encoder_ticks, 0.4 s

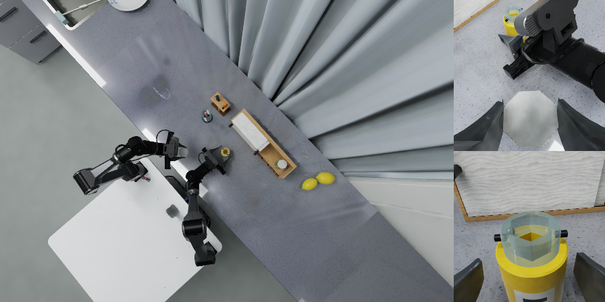R joints 57 126 -82 80 -56 -47, 424 41 34, 97 -2 -24, -2 -100 -1, 67. L joints -6 64 -57 -34 55 49, 273 164 150, 49 -51 -71, -72 -70 0, 43. Camera 358 -55 1299, 6 7 -100, 75 -66 0
2695,3481,1118,2959,1409,1513,67,1985,2780,1402,1659,2672,2603,43

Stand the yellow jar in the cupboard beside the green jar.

2695,3488,1116,2964,1399,1511,68,1985,2780,1402,1659,2672,2603,0
